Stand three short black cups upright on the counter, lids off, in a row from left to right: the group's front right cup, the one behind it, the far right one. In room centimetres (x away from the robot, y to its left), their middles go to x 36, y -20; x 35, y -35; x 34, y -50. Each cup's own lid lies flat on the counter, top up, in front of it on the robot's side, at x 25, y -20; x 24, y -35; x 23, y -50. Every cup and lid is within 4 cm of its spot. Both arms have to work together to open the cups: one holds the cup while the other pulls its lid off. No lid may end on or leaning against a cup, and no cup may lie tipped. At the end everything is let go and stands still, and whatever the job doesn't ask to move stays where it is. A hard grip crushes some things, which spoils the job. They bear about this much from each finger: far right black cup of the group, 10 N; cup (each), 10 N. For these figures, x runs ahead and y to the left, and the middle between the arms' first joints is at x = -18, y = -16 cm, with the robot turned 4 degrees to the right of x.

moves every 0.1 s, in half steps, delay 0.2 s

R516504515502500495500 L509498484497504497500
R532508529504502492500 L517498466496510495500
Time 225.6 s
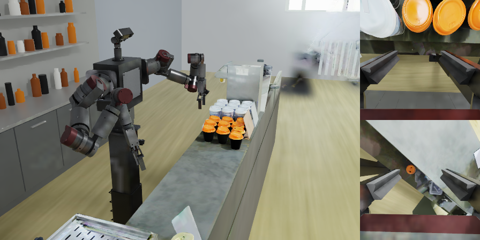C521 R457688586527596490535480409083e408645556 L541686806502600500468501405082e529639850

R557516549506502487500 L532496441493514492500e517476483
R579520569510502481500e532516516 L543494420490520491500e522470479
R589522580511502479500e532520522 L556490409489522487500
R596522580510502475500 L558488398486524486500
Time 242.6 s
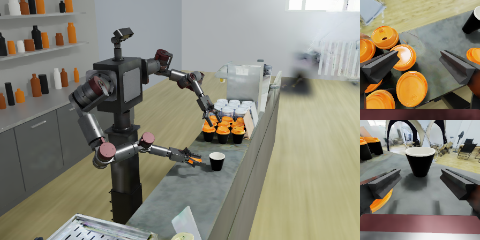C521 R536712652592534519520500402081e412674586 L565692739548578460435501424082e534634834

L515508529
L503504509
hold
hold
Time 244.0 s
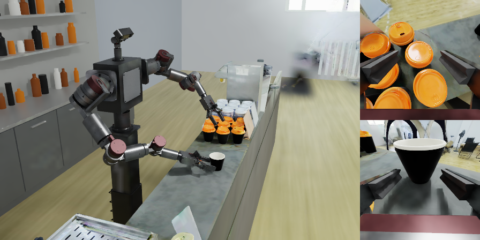C521 R552719655592535519520500402081e423674595 L569694746550577461438500422082e531636844

R506500504500500500495
R500500500500500500494
R500500500500500500494
R500498500500500500494
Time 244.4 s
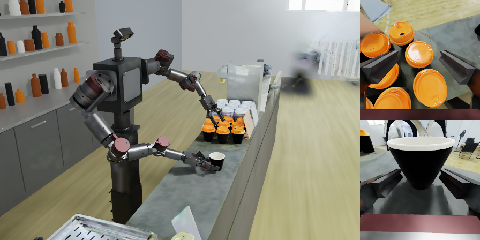C521 R554719656592535519520500402077e426674597 L569694746550577461438500422082e531636844

R500500500500500500494
R502500499500500500494
R500500500500500500495
hold
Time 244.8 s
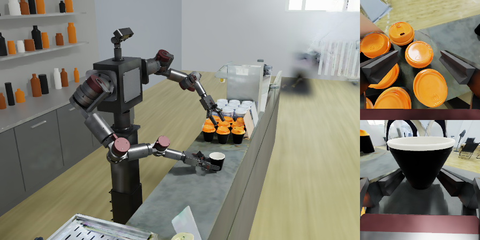C521 R554719656592535519521500402069e426674597 L569694746550577461438500422082e531636844

hold
hold
R500500500500500500507
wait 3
R493490486
R484484469
R473486438500508500500
R460490415500514500500
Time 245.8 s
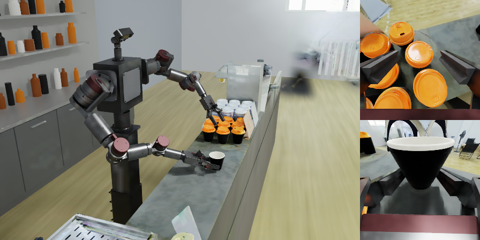C521 R553717654592534520521500402069e423673594 L569694746550577461438500422082e531636844

R450498399498518501500
R444504389498520501500
R441506387500522500500
R441506387498522501500
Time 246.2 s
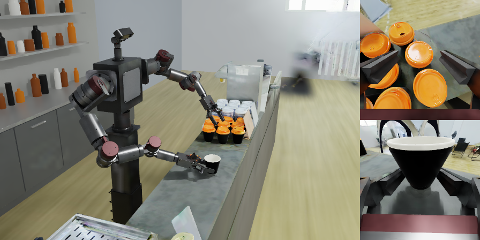C521 R543715635594534509509501400069e412674586 L569694746550577461438500422082e531636844

R444504395499520503500
R447504398499520503500
R460510421498514501500e446496488
R468518443498508501500e458498496
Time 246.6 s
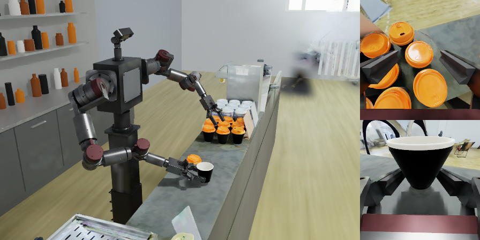C521 R532715612594534494493501400069e399673581 L569694746550577461438500422082e531636844

R479522467
R489522483
R495512493
R497504499
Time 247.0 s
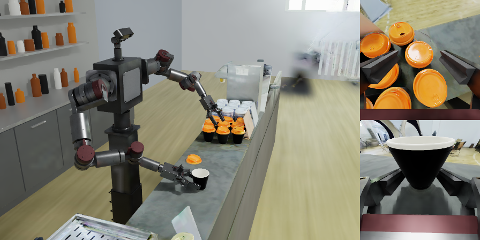C521 R528719604593535490489500401069e392673579 L569694746550577461438500422082e531636844

R500500500500500500514
R500500500500500500514
R500500500500500500510
hold
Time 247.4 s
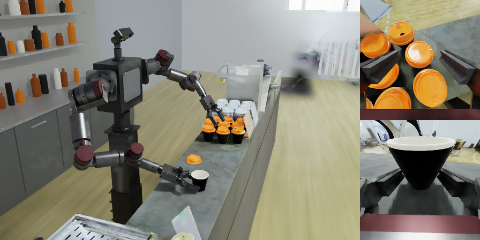C521 R528719604593535490490500401080e392673579 L569694746550577461438500422082e531636844

hold
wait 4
R484492502
R467484504
R444478504
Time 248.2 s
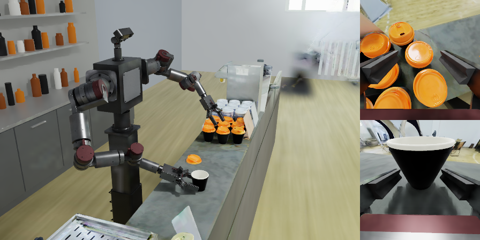C521 R527719604593534490490500401081e390672579 L569694746550577461438500422082e531636844

R426472506
R432474517500498504500
R446478526499496509500
R470478556498488518500
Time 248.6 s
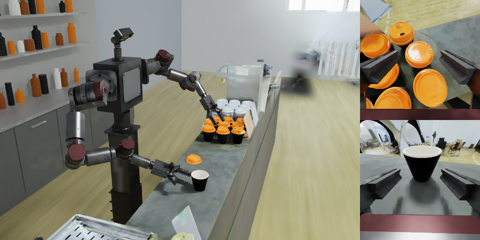C521 R514712607593535491490500400081e384669576 L569694746550577461438500422082e531636844

R487482580497482527500
R502480593498480529500
R509480599498478529500
R516484607500478528500
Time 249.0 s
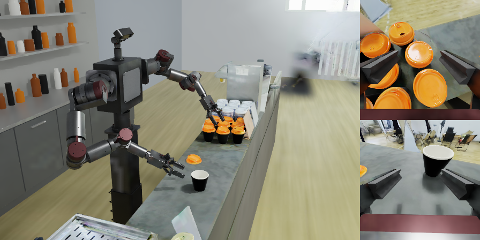C521 R509709621586551499502495400081e392668574 L569694746550577461438500422082e531636844

R522490611500478528500
R530494615498478529500
R530496617498478529500e630500593
R531496623500478528500e620488601
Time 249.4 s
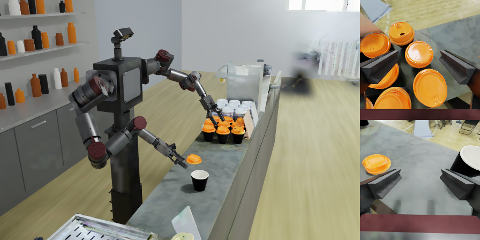C521 R513709642571570510520494402081e416670584 L569694746550577461438500422082e531636844

R528500628500478528500
R525500619498482522500
R521502608498486518500
R514502578500488511500
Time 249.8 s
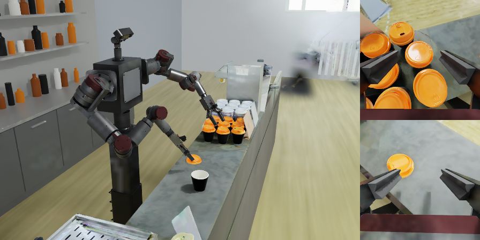C521 R518711666553583517534498406081e438667602 L569694746550577461438500422082e531636844

R509500554500492506500
R503502526e506500534
R502498510e496506518
R497502503
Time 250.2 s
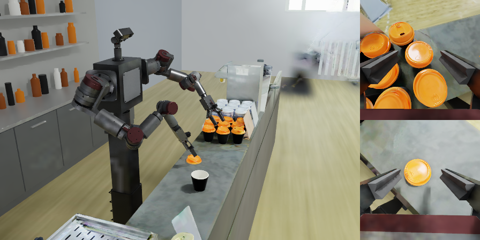C521 R520712678546586520540500409081e446663613 L569694746550577461438500422082e531636844

hold
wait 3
R505518502 L509516495
R510536505 L515532488
R511540507 L517536487
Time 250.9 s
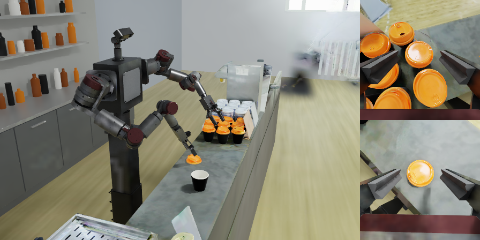C521 R520713679546586520540500408081e445664615 L570695746550577460438500421082e531637844

R512540508 L516536486
R511532507e487512517 L514528486
R510524505e488510519 L511522490
R504514505 L506512493
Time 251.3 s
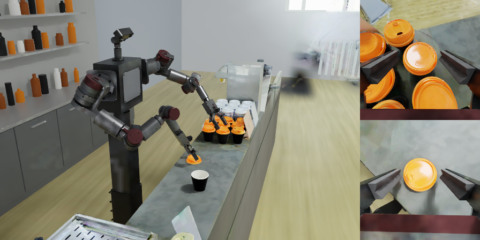C521 R523721680546587520540499409081e443666616 L574701743551577460438500421082e530638843

R499504503
R501500502500500500495 L498500501500500500495
R500500500500500500495 L498500501500500500495
R500498500500500500489 L500500500500500500489
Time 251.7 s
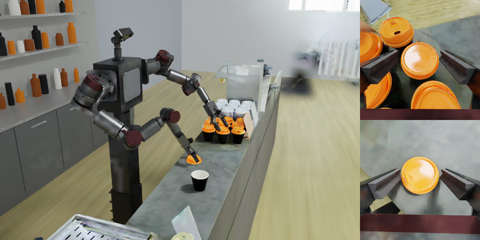C521 R523723680546587520540500408081e442667618 L575703742550577460438500421081e530639842

R500500500500500500489 L500500500500500500489
R500500500500500500489 L500500500500500500489
R500500500500500500489 L500500500500500500489
R500500500500500500495 L500500500500500500495
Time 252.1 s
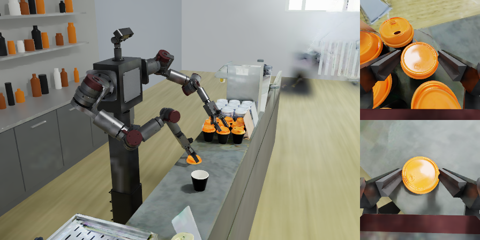C521 R523723680546587520540500408074e442667618 L575703742551577460438500421074e530639842

R500500500500500500495 L500500500500500500495
R500500500500500500495 L500500500500500500495
R500500500500500500505 L500500500500500500505
hold
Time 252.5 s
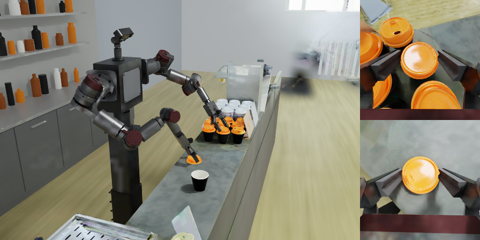C521 R523723680546587520540500408074e442667618 L575703742551577460438500421074e531639841

hold
R500484500 L499482496
R499468498 L497466491
R492470473500506500500 L491468465
R485480448500512500500 L486478445
R476494417500516500500 L477486421497504499500
R466502395500520500500 L471490404497508499500
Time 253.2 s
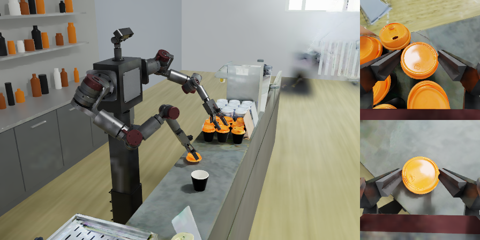C521 R522717675547586518537500407074e441667614 L573698737550577461438500421074e532638834

R460506380498524501500 L464494390500516500500
R459506377498524501500 L460496380500522500500
R461504376498524501500 L461496376498524501500
R459504377499524503500 L461498376498526501500
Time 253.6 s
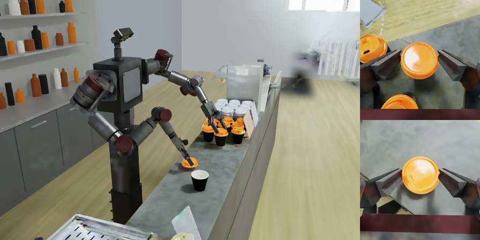C521 R515717652550586510521500402074e433670602 L566698716546577456431500428074e534638818

R459504377501524502500 L461498376498526501500
R459504377500524500500 L459498377498524501500e480492411
R460506387498522501500 L459496383498522501500e475492415
R464506396498520501500 L458500387498522501500
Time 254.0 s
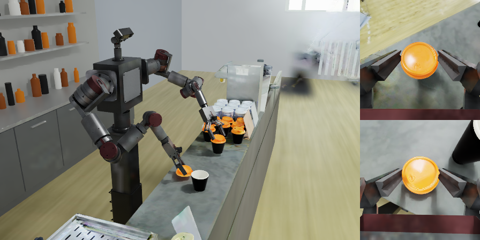C521 R507717627551586502503500400074e421671589 L559699690537577448419500442074e532636801

R474516429498514501500 L470506417500516500500
R482526456498508501500 L478514446500510500500
R491528480 L490520472
R495526493 L495522491
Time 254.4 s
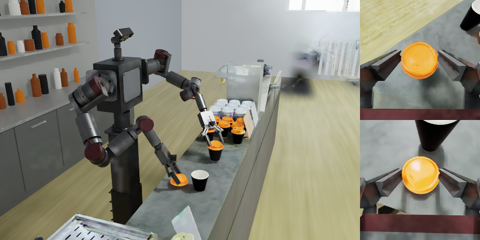C521 R501720612550586496493500400074e412670581 L553700673531577444412500452074e527635788

R500514500 L497514499
R500504500 L498506501
R500500500501500502514
R500500500500500500509
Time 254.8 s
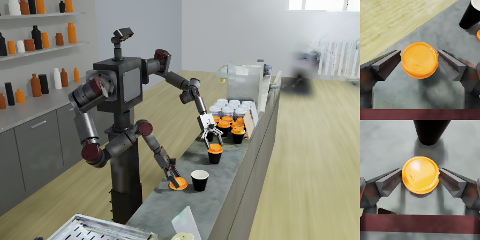C521 R501723611550586496492500400074e409671580 L553703671530577443412500453074e526636786

R500500500500500500507
hold
hold
hold
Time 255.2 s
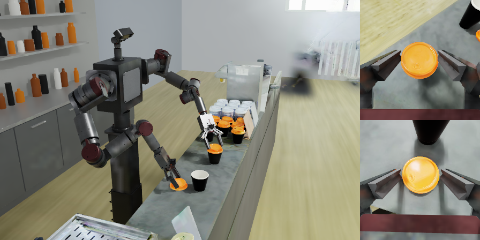C521 R501723611550587496492500400081e410670580 L553703671530577443412500453074e526636786

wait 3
R498478501
R496458501
R500444513500500496500
R505438524501498491500
R515456558499494479500
R525476591500492470500
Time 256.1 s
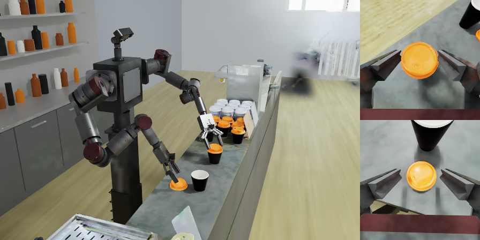C521 R500712613552585496492500400081e412671582 L553703671530577443412500453074e526636786

R531490612500490466500
R538494620501490463500
R547500621501490463500
R554504618500490466500
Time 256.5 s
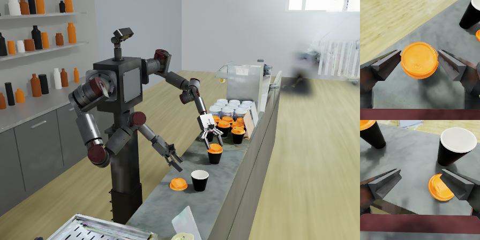C521 R508708635572569500498501400081e410675590 L553703671530577443412500453074e526636786

R565508612501490468500
R574512607501490468500
R571514595498490471500
R569510588499492473500
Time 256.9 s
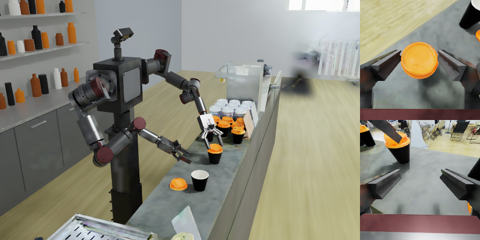C521 R522710658587549505505502400081e409680602 L553703671530577443412500453074e526636786

R552506566499494481500
R533502548500494487500
R517498523500498494500
R505500507
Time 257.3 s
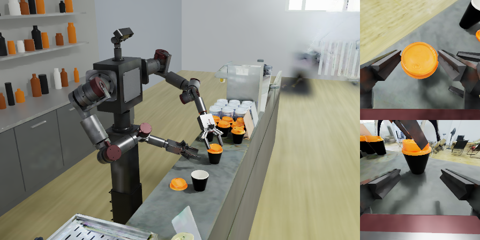C521 R534712671593535509509501400081e411682611 L553703671530577443412500453074e526636786

hold
hold
hold
R516508503
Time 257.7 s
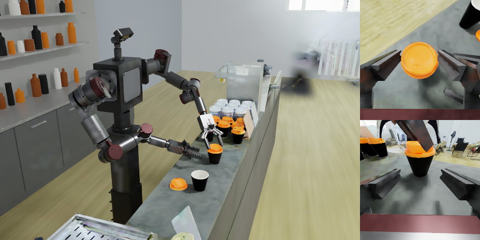C521 R534711673593534509510501400081e413682614 L553703671530577443412500453074e526636786

R532514505
R546516509
R554518508
R552516508
R550514507
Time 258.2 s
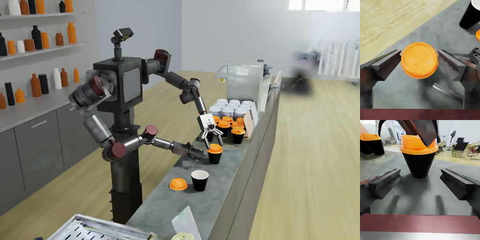C521 R543716673593535509509500400081e418680616 L553703671530577443412500453074e526636786

R543510507
R537506508
R521504505502500499495
R507498502502500499495
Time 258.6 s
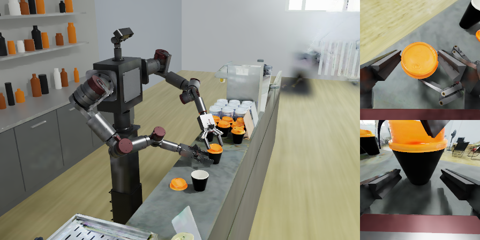C521 R552719674593535509509500400081e424678620 L553703671530577443412500453074e526636786

R500500500500500500494
R500500500500500500494
R500500500500500500494
R500500500500500500494
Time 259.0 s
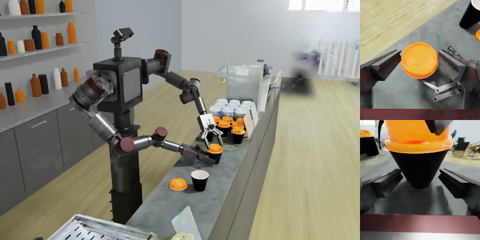C521 R553719674593535509509500400074e425678621 L553703671530577443412500453074e526636786

R500500500500500500494
R500500500500500500495
hold
hold
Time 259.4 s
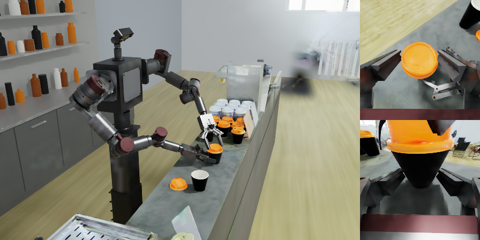C521 R553719675593534510510501400069e425678621 L553703671530577443412500453074e526636787

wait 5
L497498499495500508500
L497496499490500519500
L498496501489500523500
L500496500489498521500
L500494500489498521500
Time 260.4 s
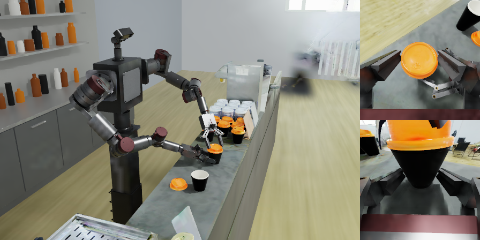C521 R553719675593535509510500400069e425678621 L553702671522576439412490454074e528636789

L501494502489500521500
L503492503491498521500
L503492503492498520500
L503486501497498510500
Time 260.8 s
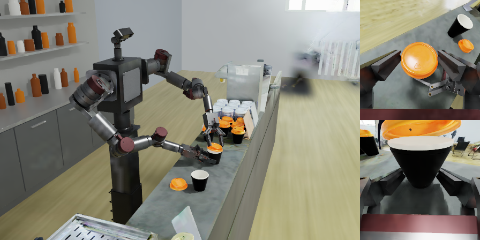C521 R553719674593535509509501400069e425678621 L553700671511573433415473456073e529636793

L503480501500498500500
L500480500508502482500
L499482498514502469500
L501484497518502461500
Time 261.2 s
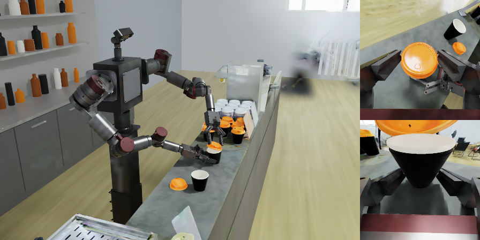C521 R553719675593535509510500400068e425678621 L553698672512574434416473454073e530635792

L499488496521502458500
L496490495513502476500
L496494495502502493500
hold
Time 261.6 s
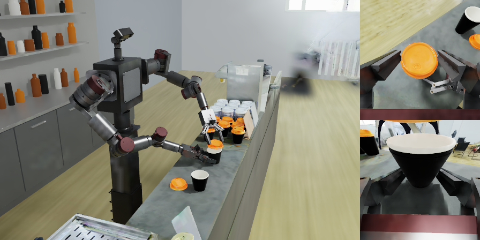C521 R553719675593535509510500400068e425678621 L552696671529577443411499453073e528631787

hold
hold
hold
R494490483
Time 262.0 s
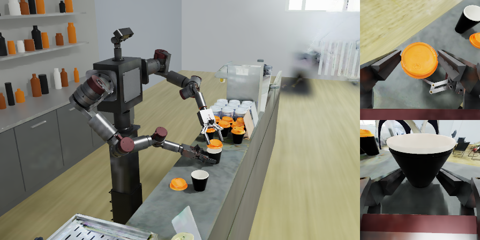C521 R553719675593535509510500400068e424678619 L552695671530576443411500454073e528631786

R488478466
R477486427500508500500
R469496398500512500500
R463502383498514501500
R461502378498516501500
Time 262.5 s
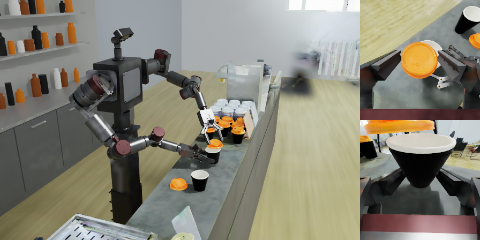C521 R548715662594534506506501400068e420679611 L552695671530576443412500453073e528631786

R467508399499512503500
R473516421499510503500
R483522453
R491526480
